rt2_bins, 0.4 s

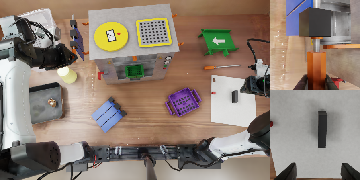R 254 -463 124, 1 2 -100, -17 -99 -2, 44. L 358 263 261, 43 -37 -82, 4 -90 43, 15. Camera 64 30 783, 30 0 -96, -2 -100 -1

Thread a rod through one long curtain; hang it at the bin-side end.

0 128 127 128 128 127 127 135 128 128 128 128 128 128 255
